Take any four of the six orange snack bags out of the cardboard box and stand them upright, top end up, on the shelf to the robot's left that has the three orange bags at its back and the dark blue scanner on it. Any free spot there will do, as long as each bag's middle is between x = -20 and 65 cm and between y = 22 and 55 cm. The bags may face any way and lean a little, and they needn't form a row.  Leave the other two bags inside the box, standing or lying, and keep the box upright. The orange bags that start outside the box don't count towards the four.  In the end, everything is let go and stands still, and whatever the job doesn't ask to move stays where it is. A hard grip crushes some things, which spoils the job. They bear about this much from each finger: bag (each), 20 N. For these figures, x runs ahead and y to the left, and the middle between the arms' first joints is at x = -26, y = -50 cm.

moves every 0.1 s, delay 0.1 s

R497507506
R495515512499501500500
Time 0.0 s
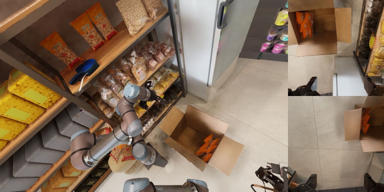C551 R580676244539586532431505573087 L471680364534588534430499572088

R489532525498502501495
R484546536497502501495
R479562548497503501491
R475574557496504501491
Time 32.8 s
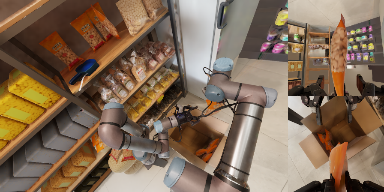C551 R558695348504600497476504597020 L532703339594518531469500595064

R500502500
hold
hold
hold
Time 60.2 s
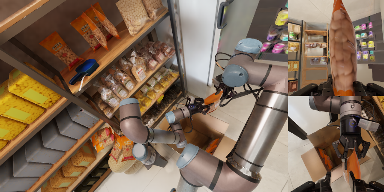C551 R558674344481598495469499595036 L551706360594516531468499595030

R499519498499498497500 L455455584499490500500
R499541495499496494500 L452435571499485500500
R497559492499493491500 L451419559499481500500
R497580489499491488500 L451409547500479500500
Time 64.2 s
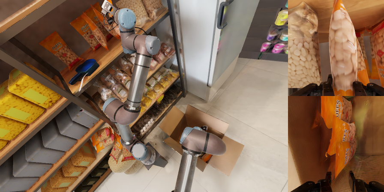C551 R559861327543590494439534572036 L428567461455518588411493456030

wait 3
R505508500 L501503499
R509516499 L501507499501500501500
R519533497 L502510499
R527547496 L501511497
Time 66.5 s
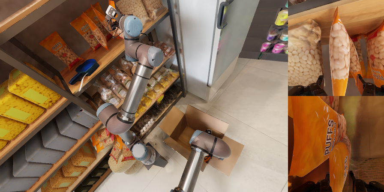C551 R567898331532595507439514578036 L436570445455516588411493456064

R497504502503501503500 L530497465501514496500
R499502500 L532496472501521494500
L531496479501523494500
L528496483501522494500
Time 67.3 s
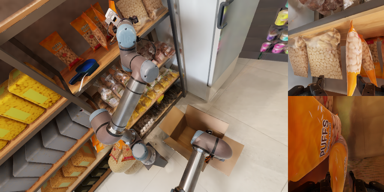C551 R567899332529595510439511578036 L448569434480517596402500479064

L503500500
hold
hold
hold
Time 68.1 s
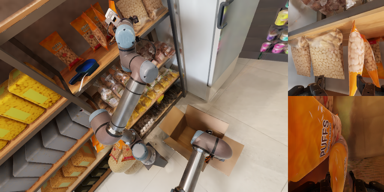C551 R567899331529595510439511578036 L448569434481517597402500481064

hold
R500500501500500500486
hold
hold
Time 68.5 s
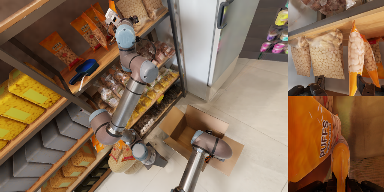C551 R567899332529595510439511578015 L448569434481517597402500481064

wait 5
R494495500
R487489500
R482478500
R480466502
R480445503
R480428502
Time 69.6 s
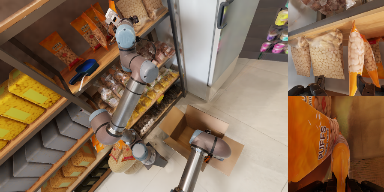C551 R562894331529595509439511578015 L448569434481517597402500481064

R483410502 L505506495500502500500
R485398501 L510512491500505500500
R489390501 L521528480500510500500
R493386500 L531541471500514500500
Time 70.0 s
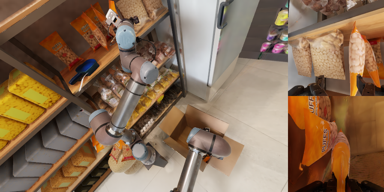C551 R558873332529595509439511578015 L450571433483517597401500483064

R495384500 L543555460500519500500
R497383500 L551566453500523500500
R498382499 L557573448500525500500
R499382499 L559577445500527500500
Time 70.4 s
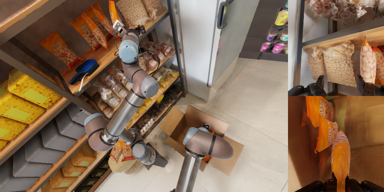C551 R557849332529595509439511578015 L459582425497517598400500497064

R499382499 L560580443500527500500
R499382500 L560581442500528500500
R500382501 L560582441500528500500
R500382503 L559582441500528500500
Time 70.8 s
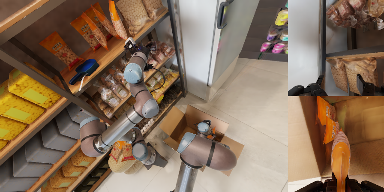C551 R557821333529595509439511578015 L473600411519517597402500520064

R500383505501503500500 L559582440500528500500
R500383507502505501500 L558583440500528500500
R501383510503508501500 L556583439500527500500
R501382513504511501500 L555584439500527500500
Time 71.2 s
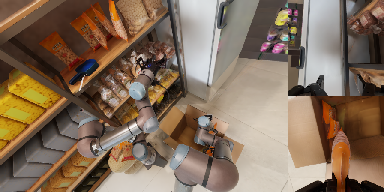C551 R558790334529595509441510580015 L490623395544517588410501545064

R501382515504512502500 L553584438500526500500
R501382517504513502500 L552585438500526500500
R501382518504513502500 L551585438500525500500
R502382518504514502500 L550586438500524500500
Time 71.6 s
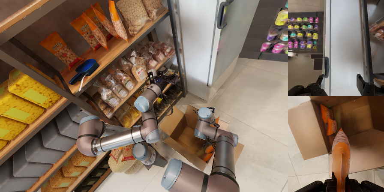C551 R558765338529595509448507585015 L501640382560517578421501561064

R502382518504514501500 L549586437500524500500
R502382517504514501500 L548586437501524501500
R501382515504512501500 L546587436501524501500
R501382513503511501500 L545587436501524501500
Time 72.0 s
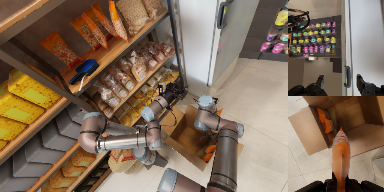C551 R559734343528596509460504591015 L515663365576517562437500577064

R500387510502507501500 L544588436500524500500
R500392507502505501500 L543588436500524500500
R499410503 L540584439500522500500
R499427501 L537579442500521500500
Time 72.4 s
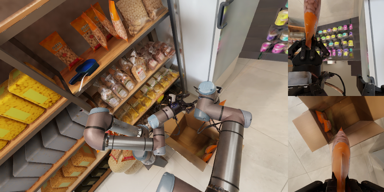C551 R559708346528596508465502594015 L526684350587517546453500588064

R499450500 L530565452500518500500
R499469500 L524553462500514500500
R499482500 L515536475500510500500
R499490500 L509523485500506500500
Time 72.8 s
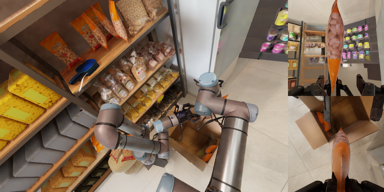C551 R559697346528596509466502594015 L534699339593517533466500594064

R500494500 L504513492500503501500
R500496500 L502507496
R500497499 L501504498
R500498499 L500502499
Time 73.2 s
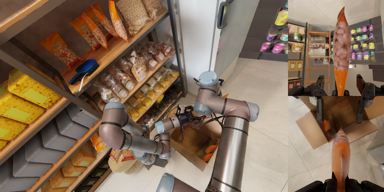C551 R559696346528596509466501594015 L535702337594517531469500595064

hold
hold
hold
hold
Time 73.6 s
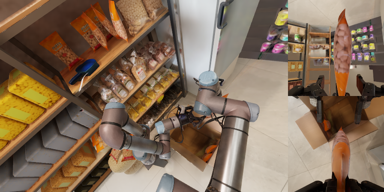C551 R559695346528596509466501594015 L535702337594518530469500595064

R500502500
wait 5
L508501504500500502500
L515501508499500504500
L531504515499501508500
L544506520498501511500
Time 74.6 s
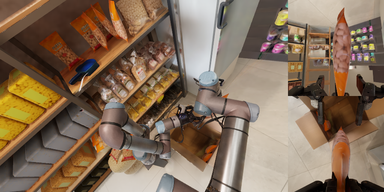C551 R559696346528596509466501594015 L537702338593520531469500595064

L555511523498501509500
L561514524499501507500
L556514521499500504500
L549514518
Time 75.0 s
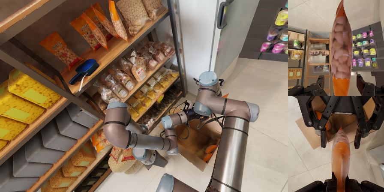C551 R559696346528596509466501594015 L548704342592526530470499595064

L534511512
L522507508
L512504504
L506502502
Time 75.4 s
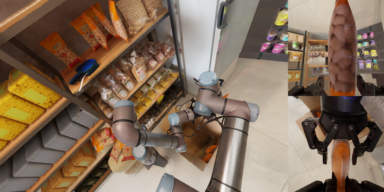C551 R559696346528596509466501594015 L557707346591528530469499595064

L503501501
hold
hold
hold
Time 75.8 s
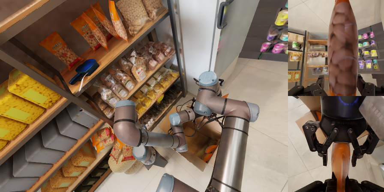C551 R559696346528596509466501594015 L558707346591528530469499595064

hold
hold
L500500500500500500465
L500500500500500500465
L500500500500500500465
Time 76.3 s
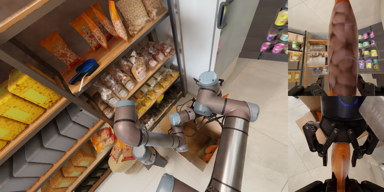C551 R559696346528596509466501594015 L559707346591528530469499595064

hold
L500500500500500500474
L500500500500500500489
hold
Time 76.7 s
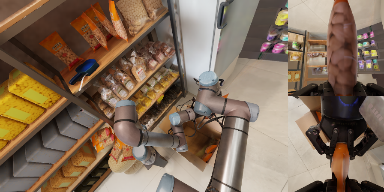C551 R559696346528596509466501594015 L559707346591528530469499595030

hold
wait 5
R500500500500500500529
R500499500500500500529
R500489500500500500529
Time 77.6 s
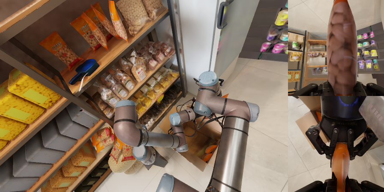C551 R559696346528596509466501594015 L559707346591528530469499595030

R500479500500500500529
R500459500500500500522
R500442500500500500507
R500440500
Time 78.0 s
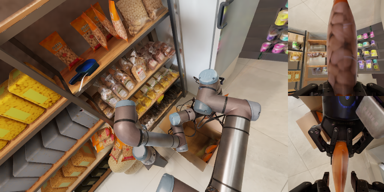C551 R559691346528596509466501594044 L559707346591528530469499595030

R500443500
R500459500
R500474500
R500486500
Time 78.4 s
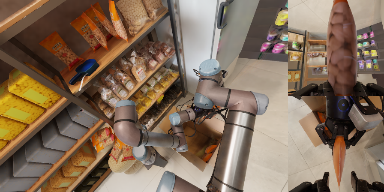C551 R559676346528596509466501594044 L559707346591528530469499595030

R500494500
R500498500
hold
hold
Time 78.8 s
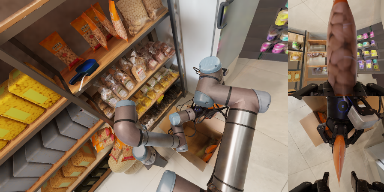C551 R559674346528596509466501594044 L559707346591528530469499595030

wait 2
L497500509
L494500518
L487499539
L482499557
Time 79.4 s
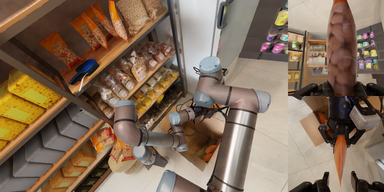C551 R559675346528596509466501594044 L558707348591528530469499595030

L473492575
L467486587
L460469587501495499500
L454454584501490499500
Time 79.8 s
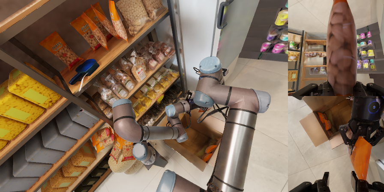C551 R559675346528596509466501594044 L552705367591528530469499595030

L451435570502485498500
L449419557502481497500
L449409546502479497500
L449402538502478497500
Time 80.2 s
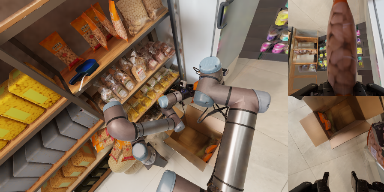C551 R559675346528596509466501594044 L542692382588526540459498591030

L449399534502477497500
L448398531502477497500
L448397530501477497500
L447397528501477497500
